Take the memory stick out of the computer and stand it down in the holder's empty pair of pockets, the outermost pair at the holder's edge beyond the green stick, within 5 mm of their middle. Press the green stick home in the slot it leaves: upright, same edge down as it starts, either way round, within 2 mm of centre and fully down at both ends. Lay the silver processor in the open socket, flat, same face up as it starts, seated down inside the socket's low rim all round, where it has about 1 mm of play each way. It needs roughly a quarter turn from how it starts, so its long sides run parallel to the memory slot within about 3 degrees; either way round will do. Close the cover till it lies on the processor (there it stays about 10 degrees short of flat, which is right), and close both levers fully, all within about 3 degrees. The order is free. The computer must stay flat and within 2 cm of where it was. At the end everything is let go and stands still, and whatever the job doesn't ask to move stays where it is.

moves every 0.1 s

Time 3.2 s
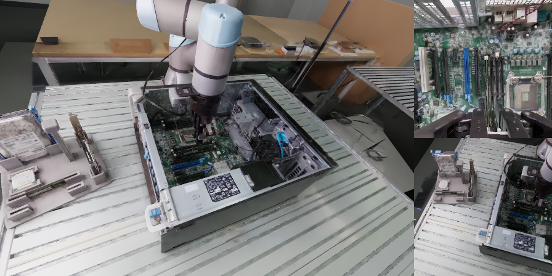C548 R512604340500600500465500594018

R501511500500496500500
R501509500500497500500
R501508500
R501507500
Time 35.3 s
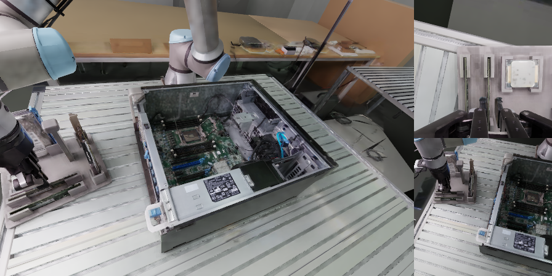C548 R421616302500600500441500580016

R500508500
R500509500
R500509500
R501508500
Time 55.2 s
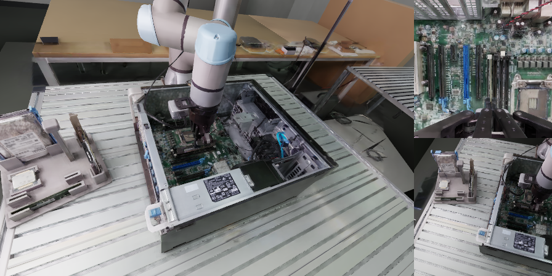C548 R513611340503600501462500592002

R503504501506501487499
R502504500504501490499
R501503499503500493499
R500502499501500496499
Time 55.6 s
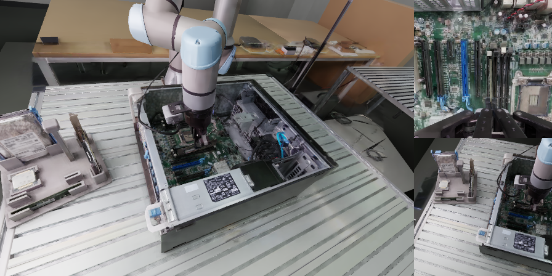C548 R513612340511599505462500593002

R500502498
R500501498
R500501498
R500500499
R499500500
hold
R499501501
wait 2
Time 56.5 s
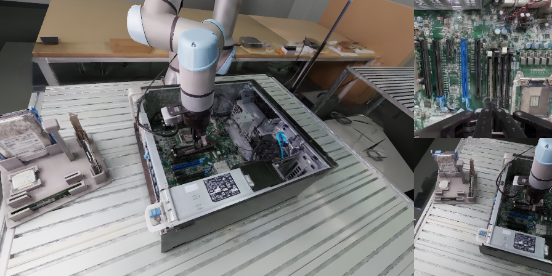C548 R513613340513599505462500593002

hold
R499501499
R498501498
R497502498
R497502498
R496502498
R497501498499500503499
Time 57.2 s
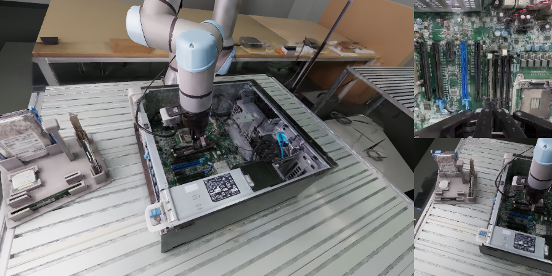C548 R512614340513599505462501593002

R498499499498500505499
R498499499497500507499
R500499500497500507499
R500499500498500506499
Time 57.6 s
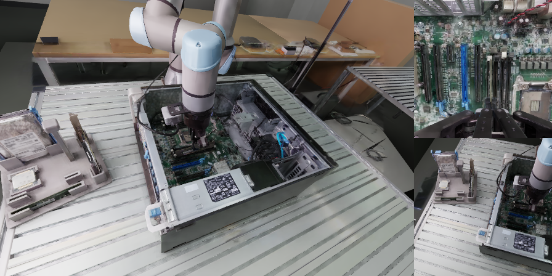C548 R512614340508600503462500593002

R500499500498500504499
R500500500
hold
hold
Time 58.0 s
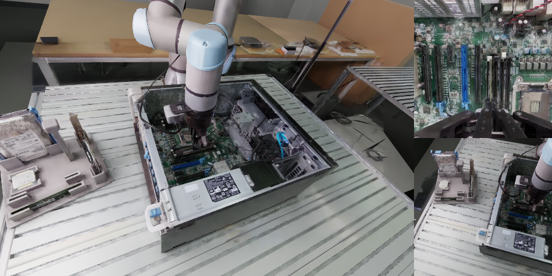C548 R512614340505600502462500592002

R500500501
hold
R500501501
R500501500
hold
R500501499
R501502499
R501502499
R501502498
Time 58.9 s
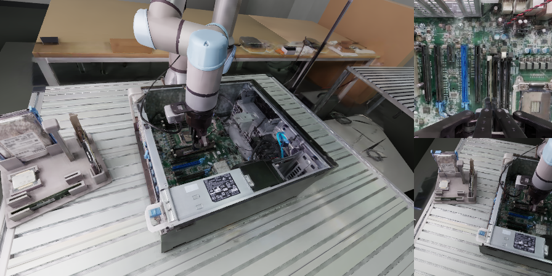C548 R512614340505600501462501593002

R500501499
R499501499
R499501500
hold
R500503500
R500503500500500501499
R500503500
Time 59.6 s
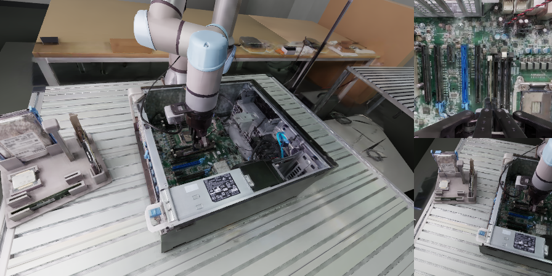C548 R512614340505600501462501593002

R500503500
R500502500
hold
hold
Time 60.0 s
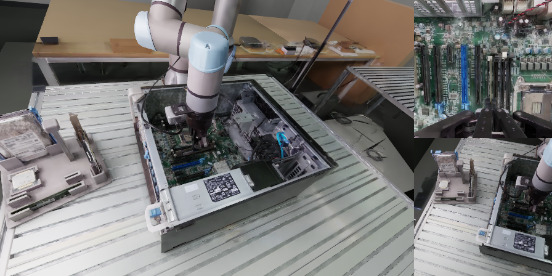C548 R512615340504600501462500593002

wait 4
R501500500
R501501501
R502501501
R502501501499500501499
R502502500499500503499
R501502500499500503499
R500503500
R500503500
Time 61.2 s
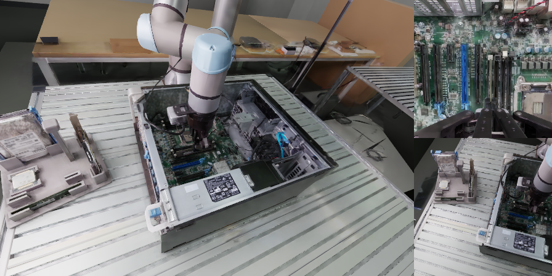C548 R512615340502600501462500593002

R500503500
R500502501
R500502501
R500502501
R500502501
R500502501
R500502501
R500502501
R500502501
R500502501
R500502501
R500502501
R500502501
R500501501
R500500500
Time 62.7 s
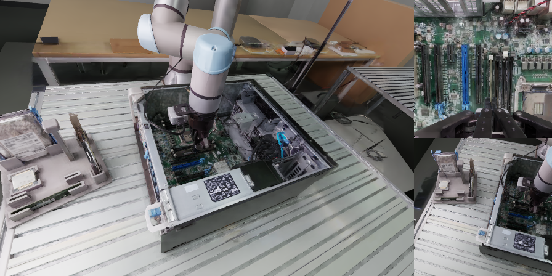C548 R512616339501600500462500592002

R500500500500500500515
R500500500500500500515
R500500500500500500515
R500500500500500500515
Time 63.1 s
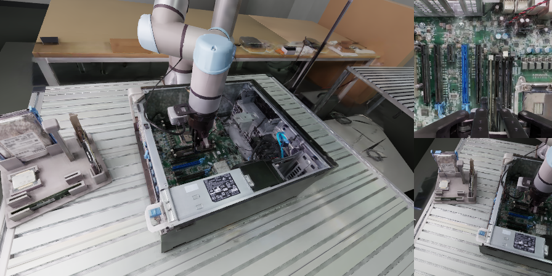C548 R512616339501600500462500593014

hold
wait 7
R500494501
R500488501
R500482501
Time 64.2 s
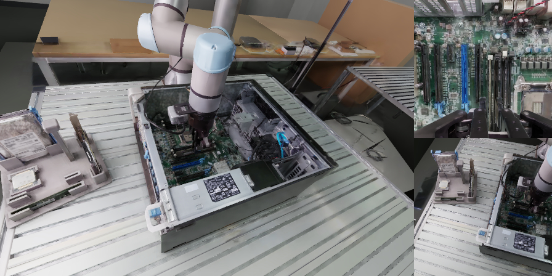C548 R512615340501600500462500592016

R500479500500501501500
R499478502
R498478505
R496480509
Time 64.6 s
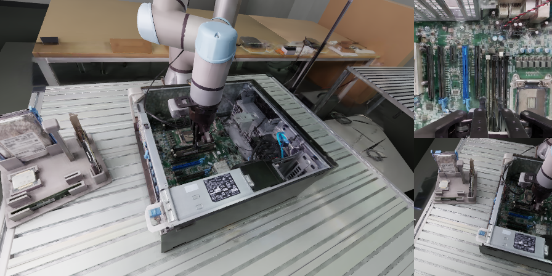C548 R512610340501600500463500593016

R494483513
R491488516
R490492519
R489496521
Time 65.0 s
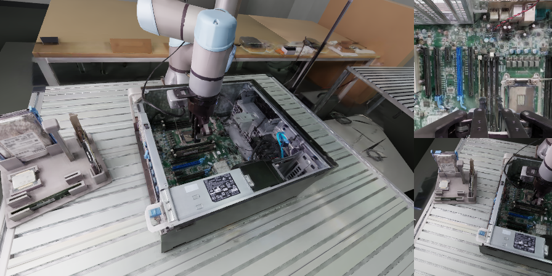C548 R511606344501600500463500593016

R489498521
R489501521
R489504520
R491505516
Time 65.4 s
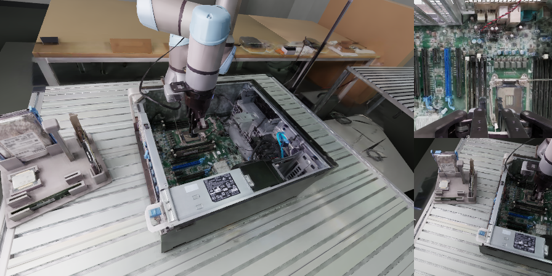C548 R508606348501600500463500593016

R493508512
R495511509
R496512506
R497513504
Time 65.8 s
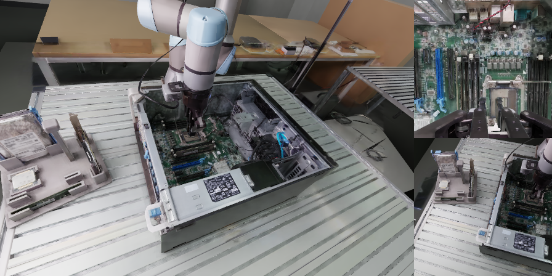C548 R507608351501600500463500593016

R498513503
R499513502
R499513501
R499512501
